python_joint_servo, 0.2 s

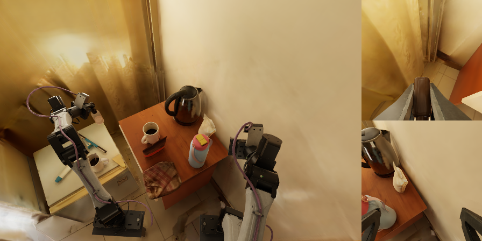R joints -18 50 59 -45 -17 -10, 273 -267 309, 82 3 -57, 2 -100 -2, 90. L joints 37 147 119 -24 50 46, 553 490 92, 78 -37 -51, -44 -90 -3, 15. Camera -96 -27 1000, 54 1 -84, 5 -100 2
right.servo_j([-0.315, 0.870, 1.021, -0.790, -0.290, -0.181])
right.gripper.move(0.090)
left.servo_j([0.653, 2.559, 2.069, -0.421, 0.872, 0.805])
left.gripper.move(0.015)

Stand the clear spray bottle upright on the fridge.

left.servo_j([0.693, 2.664, 2.113, -0.438, 0.912, 0.853])
left.gripper.move(0.000)
